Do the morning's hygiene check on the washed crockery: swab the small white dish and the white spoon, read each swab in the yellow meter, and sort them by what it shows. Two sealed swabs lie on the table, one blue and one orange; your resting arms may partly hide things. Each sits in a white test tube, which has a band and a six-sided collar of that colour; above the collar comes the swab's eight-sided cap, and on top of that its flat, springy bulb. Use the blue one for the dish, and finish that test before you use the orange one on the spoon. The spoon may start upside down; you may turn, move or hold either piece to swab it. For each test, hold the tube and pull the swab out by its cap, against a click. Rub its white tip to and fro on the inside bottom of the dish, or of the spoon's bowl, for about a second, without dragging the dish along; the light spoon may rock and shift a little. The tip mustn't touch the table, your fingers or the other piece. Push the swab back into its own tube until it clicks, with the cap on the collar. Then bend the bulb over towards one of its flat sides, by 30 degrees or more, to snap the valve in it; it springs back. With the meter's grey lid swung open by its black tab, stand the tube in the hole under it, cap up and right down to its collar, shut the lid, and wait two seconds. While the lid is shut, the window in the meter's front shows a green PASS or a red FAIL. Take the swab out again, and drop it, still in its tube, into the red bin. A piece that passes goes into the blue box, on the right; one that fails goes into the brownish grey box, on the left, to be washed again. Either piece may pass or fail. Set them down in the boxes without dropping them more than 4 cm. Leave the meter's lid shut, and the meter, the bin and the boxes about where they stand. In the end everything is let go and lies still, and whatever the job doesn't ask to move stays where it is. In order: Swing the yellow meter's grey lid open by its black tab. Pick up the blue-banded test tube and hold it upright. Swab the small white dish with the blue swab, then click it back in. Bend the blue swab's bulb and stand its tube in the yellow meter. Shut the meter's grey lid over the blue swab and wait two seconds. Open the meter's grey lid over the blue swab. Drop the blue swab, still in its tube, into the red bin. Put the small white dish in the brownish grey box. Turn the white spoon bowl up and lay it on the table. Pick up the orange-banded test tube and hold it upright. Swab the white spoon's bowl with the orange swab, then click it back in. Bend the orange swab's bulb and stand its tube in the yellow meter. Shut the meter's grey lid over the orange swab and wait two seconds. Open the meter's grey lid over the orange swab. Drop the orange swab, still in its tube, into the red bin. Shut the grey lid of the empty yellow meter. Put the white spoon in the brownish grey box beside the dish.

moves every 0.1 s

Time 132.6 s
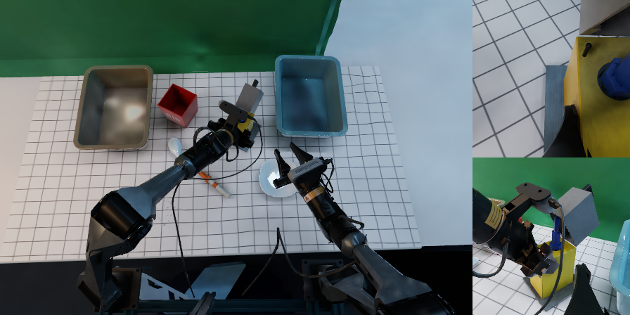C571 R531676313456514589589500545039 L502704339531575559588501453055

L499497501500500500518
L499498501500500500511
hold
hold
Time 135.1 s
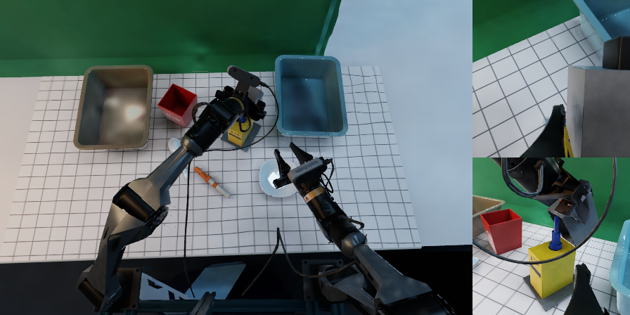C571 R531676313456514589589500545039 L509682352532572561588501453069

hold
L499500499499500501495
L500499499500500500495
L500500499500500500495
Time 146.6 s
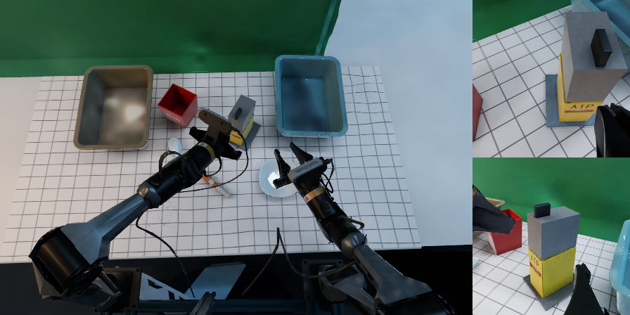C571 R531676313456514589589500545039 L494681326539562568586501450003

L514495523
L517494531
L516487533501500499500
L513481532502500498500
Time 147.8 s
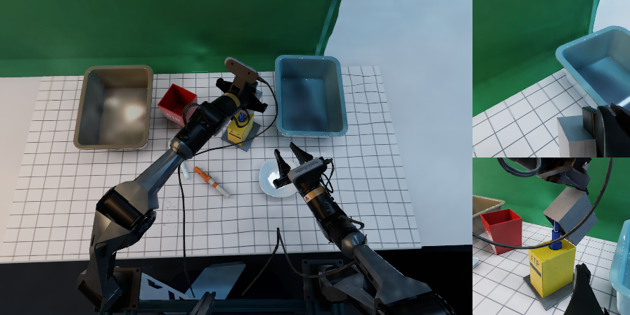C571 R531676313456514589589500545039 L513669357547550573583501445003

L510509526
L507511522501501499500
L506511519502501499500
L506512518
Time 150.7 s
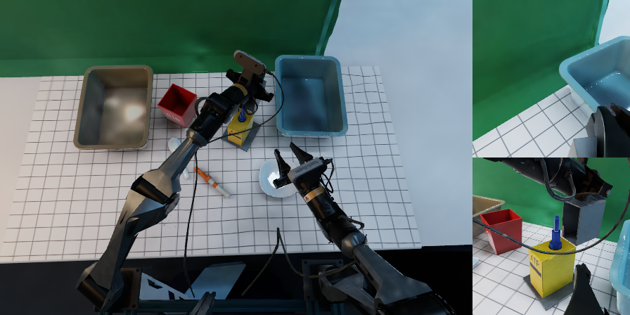C571 R531676313456514589589500545039 L519677370550545574582501443003

L499503501
L499503500
L499502500
L499502500
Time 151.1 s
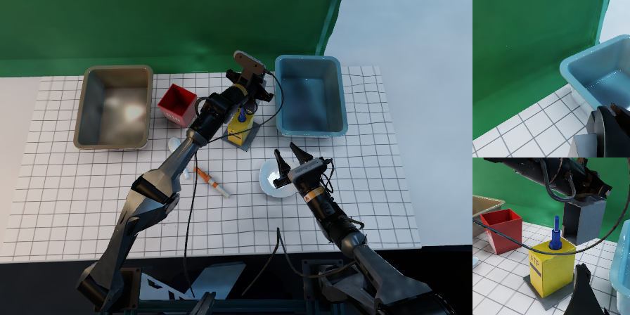C571 R531676313456514589589500545039 L519678370550545574582501443003

hold
hold
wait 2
L495494493499501501539
L491486485497501502539
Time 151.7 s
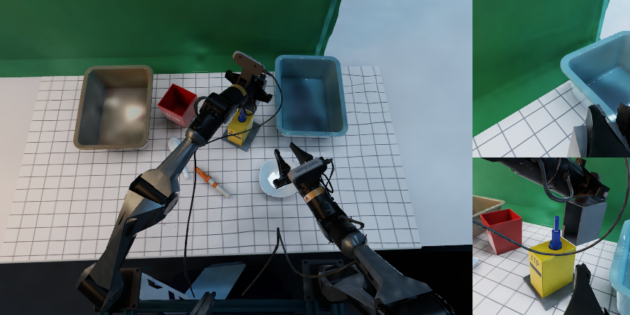C571 R531676313456514589589500545039 L517678369550547573582501443026

L486484474495501503525
L483482467494501504506
L482483465494501504500
L482494466494501504500
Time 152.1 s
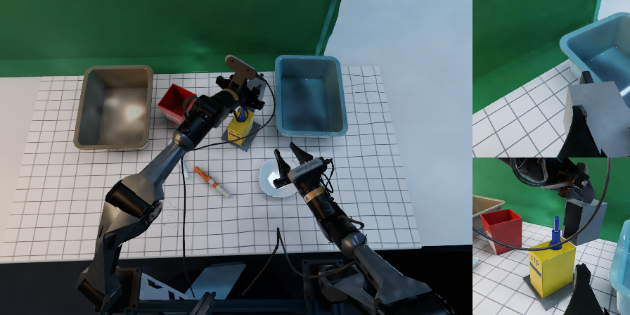C571 R531676313456514589589500545039 L510675359547556568582501443041

L483507466492502506500
L485516465491502507500
L491511475494502504500
L493514477494502504500
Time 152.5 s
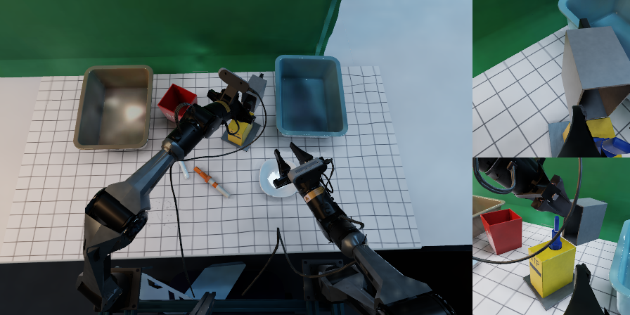C571 R531676313456514589589500545039 L505680349543566562581501442041

L494515478495502504500
L494517478494501504500
L497510483496501502500
L503508493
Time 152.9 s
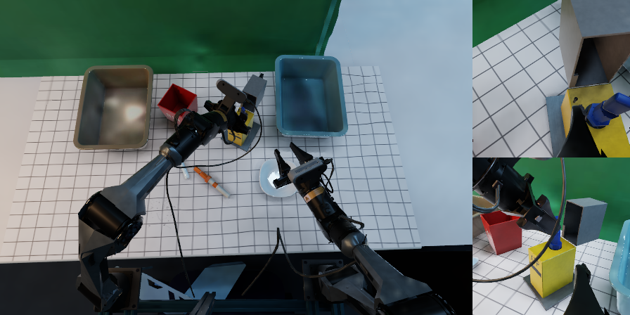C571 R531676313456514589589500545039 L502687343540572556581501441041

L507507500
L509507503
L510509505
L510506504
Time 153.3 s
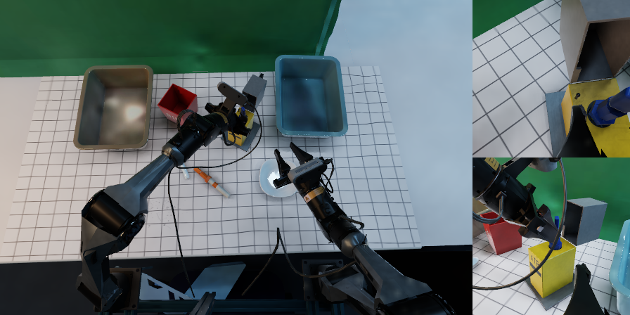C571 R531676313456514589589500545039 L502691344540573555581501441041

L510503504
L510500505503501498500
L511500506503501498500
L511500506503501498500
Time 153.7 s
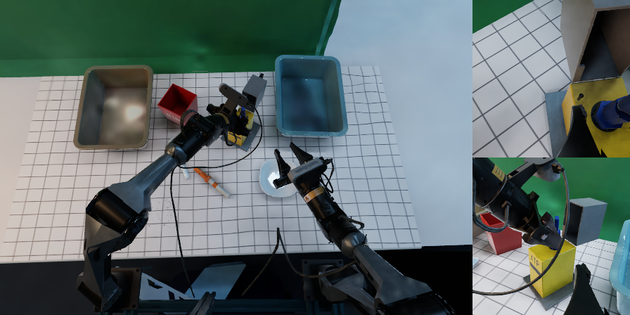C571 R531676313456514589589500545039 L503694345540574555581500441041

L511499505503501498500
L510496504503501498500
L509493503503501498500
L508492503503501498500
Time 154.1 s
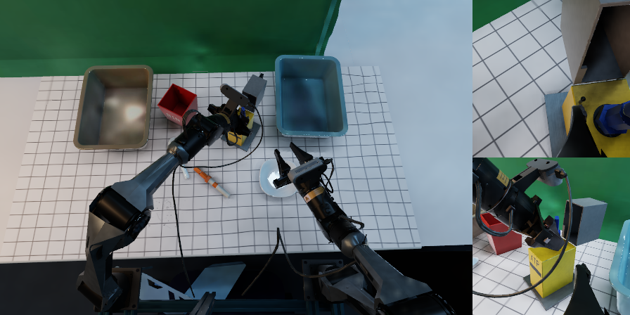C571 R531676313456514589589500545039 L503695345540574555581500441041

L508492502503501498500
L508493502503501498500
L507493502502501498500
L508493501502501498500
L507493501503501498500
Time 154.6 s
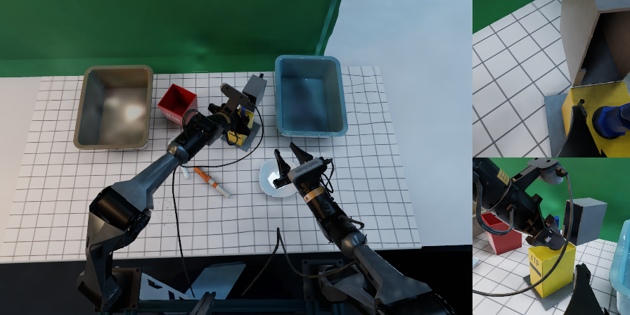C571 R531676313456514589589500545039 L504695346540573555581500441041

L507494501
L507494501
L507495501
L506495501
L507495501
L506495501
L506495501
L506495501
L506495501
L506495501
L506495501
L506496500
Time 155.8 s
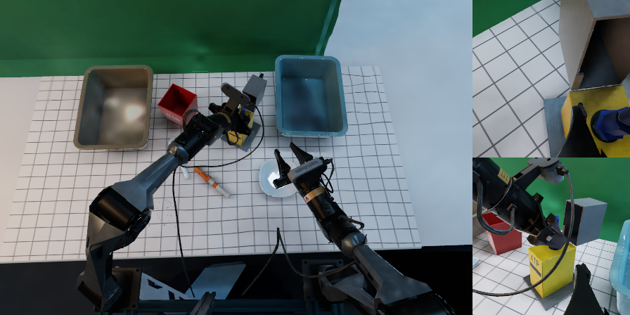C571 R531676313456514589589500545039 L504694346541572556581500441041

L505497500
L503498500
L501498501
L501498501
L501498501
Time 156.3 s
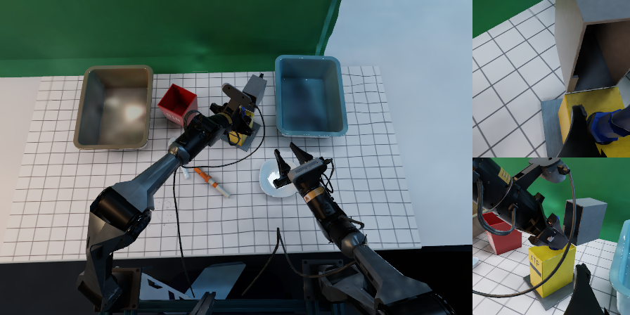C571 R531676313456514589589500545039 L505694346541572556580500440041

L501498501500500500460
L501498501500500500460
L500498501500500500474
L500500501500500500484
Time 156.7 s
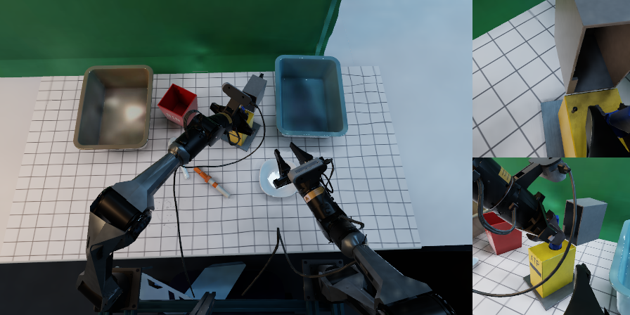C571 R531676313456514589589500545039 L505694346542571556580500440017

L500500501500500500484
L500499500500500500484
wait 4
L500489500
L500479500
L499462500
L499447499
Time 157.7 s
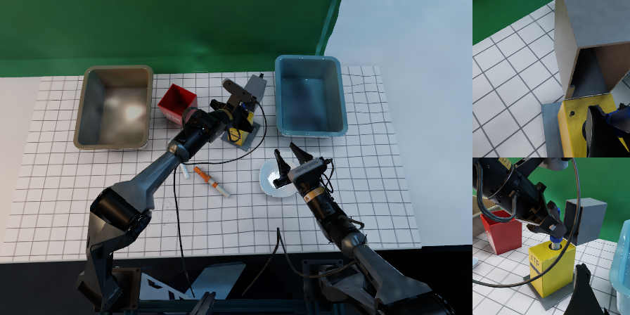C571 R531676313456514589589500545039 L505688346541572556580500440017

L495435500501499500490
L491428502
L477448508502495499490
L465473514501492499490
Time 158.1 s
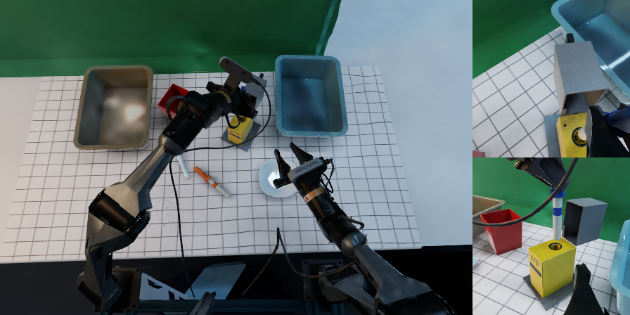C571 R531676313456514589589500545039 L504668347542570558581500441017

L456495520500490500490
L464501516500492501490
L464499513501492500490
L461495513502491499490
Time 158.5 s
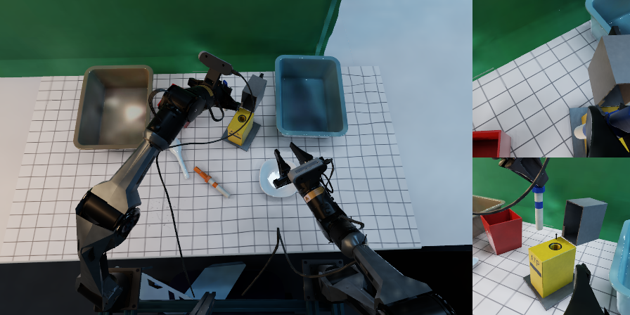C571 R531676313456514589589500545039 L492669352536571560586500449017

L456494513503490499490
L464494512503492499490
L462495511503492499490
L460495511503491499490
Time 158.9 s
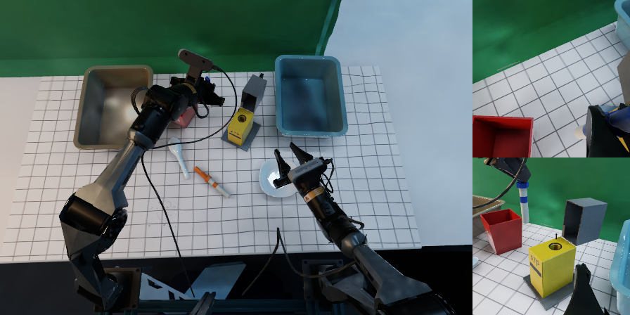C571 R531676313456514589589500545039 L480669355531570564590500456017

L456495511504490499490
L464495510503492499490
L463496510504492499490
L460496510504491499490
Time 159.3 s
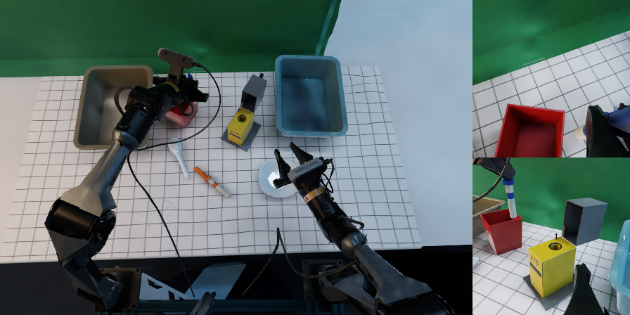C571 R531676313456514589589500545039 L468669357526568568594501465017

L455497511504490498490
L464496509504492499490
L476510506503495499490
L486522504503497499490
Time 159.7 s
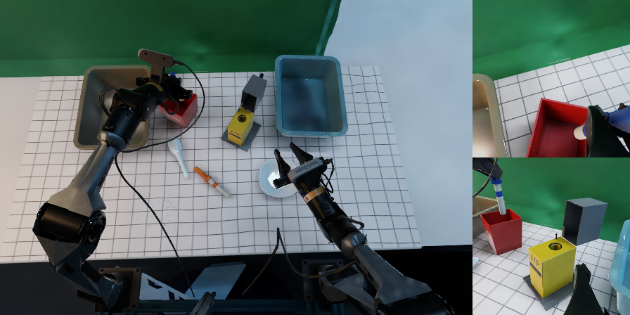C571 R531676313456514589589500545039 L458672359521566572596501472017

L490529503502498499490
L494519502
L494515503
L496515503
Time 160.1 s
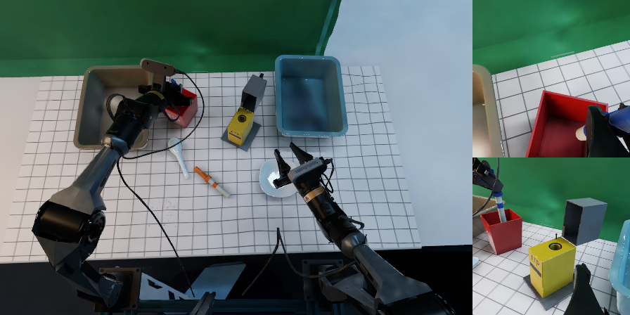C571 R531676313456514589589500545039 L457678359520565573596500473017

L496517502
L497518502
L497515502
L497513502
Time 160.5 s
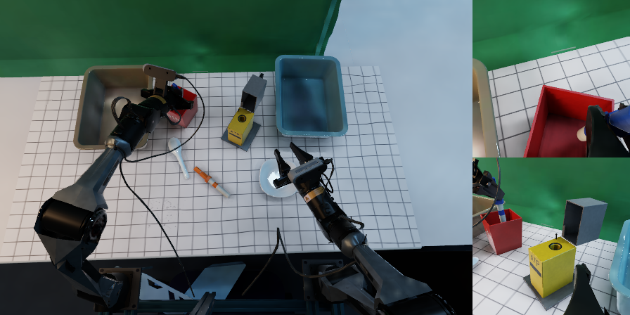C571 R531676313456514589589500545039 L457683360521565573596500473017

L496511501
L497511501
L497511501
L497510502
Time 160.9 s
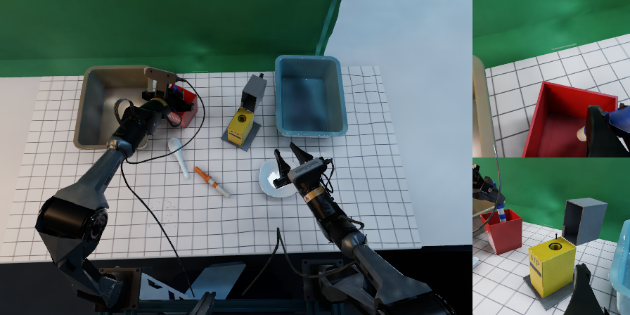C571 R531676313456514589589500545039 L457686360521565573596500472017

L497507501
L496504501
L496503501
L496502501
L496502501
L496502501
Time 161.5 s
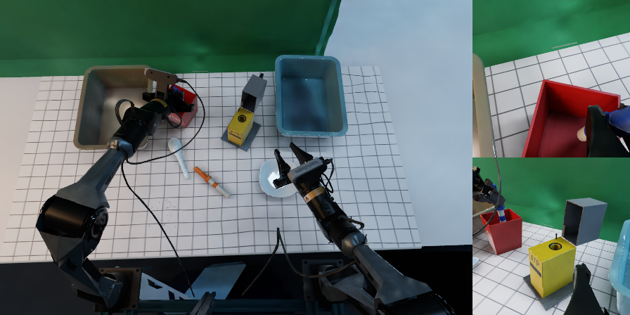C571 R531676313456514589589500545039 L456687360520565573596500473017

L497502501
L499501501
L500501500
hold
hold
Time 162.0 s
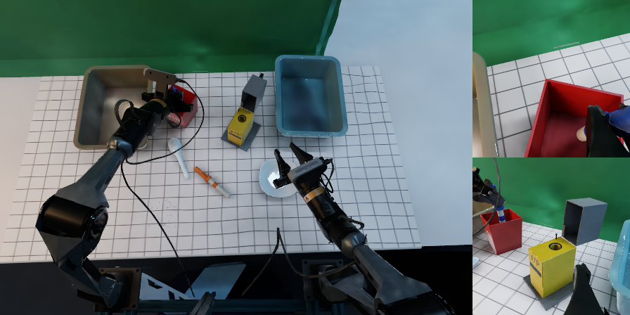C571 R531676313456514589589500545039 L456687360520565573596500473017

R504499499498502498500 L500501500500500501524
R509499497496504496500 L500501500500500501524
R517499494490508492500 L500501500500500500518
R523498493486511490500
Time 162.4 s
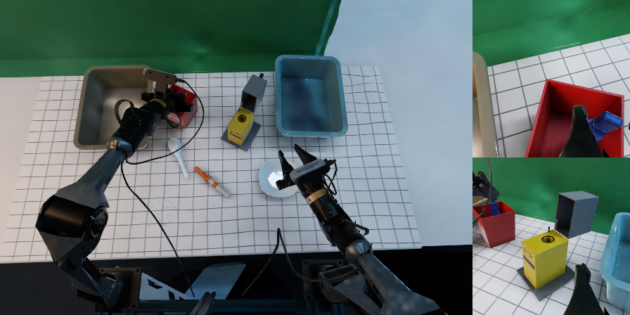C571 R534676311462522590592498540039 L456687360520565574596500473039

R526498492483511490500 L499490496
R526499491481511492500 L497479491
R524499491479510494500 L501470481499503504500
R523498491479510495500 L505465473499507507500
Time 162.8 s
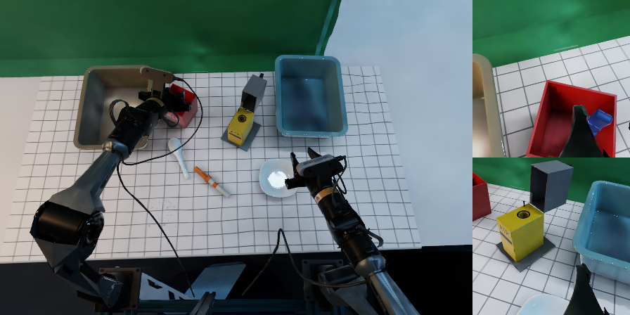C571 R543675309476543587596495529039 L455682357520565573596501473039

R516499493485507497500 L505474478499507507500
R514499493484505498500 L514489477499512510500
R516498493482506498500 L520502475498516513500
R518496492479507499500 L525509471498519515500
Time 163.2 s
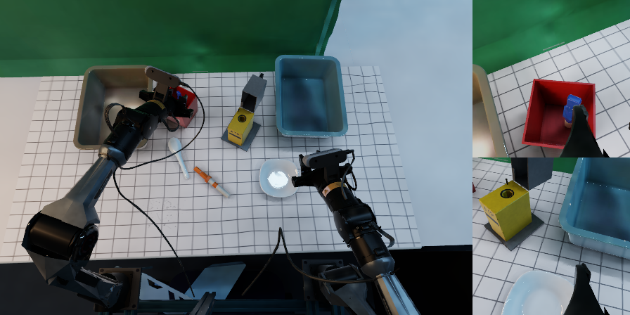C571 R548674306484559579597497523039 L459678351523567570591511461039

R519498491477508499500 L526512469498521516500
R516501492479507500500 L526512469499521516500
R513503493482505500500 L525511470499521516500
R508505496488503500500 L525511470499522516500
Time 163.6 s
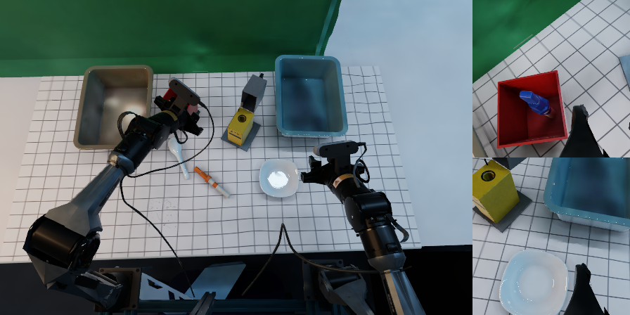C571 R553672304490574567599500515039 L468682342527572564577524441039

R503504498493501500500 L524511470499522515500
R501503500496500500500 L524512469500522515500
L524512469500522515500
L524511469500522514500
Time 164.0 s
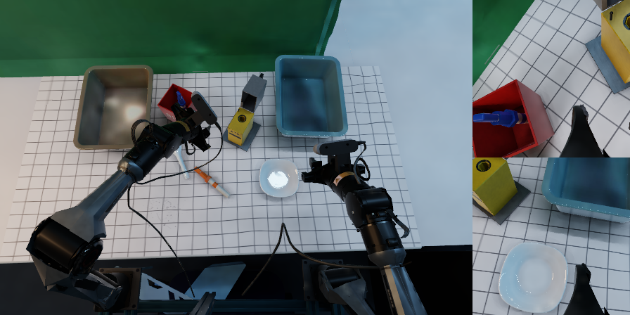C571 R553673303490576564599500515039 L477686334531576557556534424039

R500501502 L523511470501522514500
R500502502 L522511470501523514500
R501501501 L522511470501523514500
R501501501 L522512470501523514500
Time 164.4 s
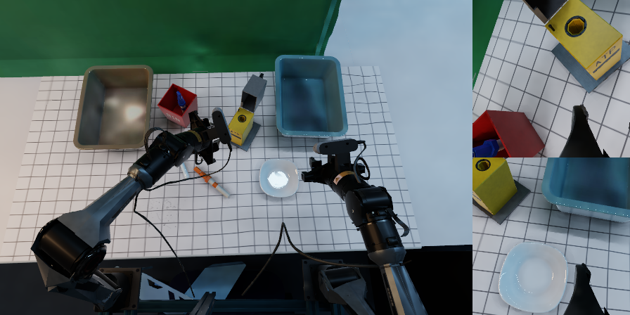C571 R554674304490577563599500515039 L485688326534579551531542414039

L522514470501523514500
L522515471501523514500
L521517471501523514500
L521517471501523514500
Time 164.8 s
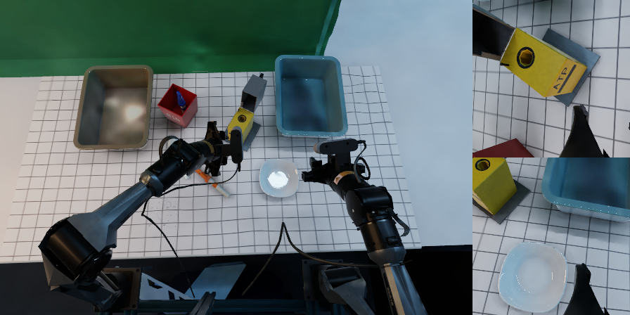C571 R554674304490577563599500515039 L493692318536582544503546411039

L521515472502524513500
L522514472502524513500
L522512473503524512500
L523511473503524511500
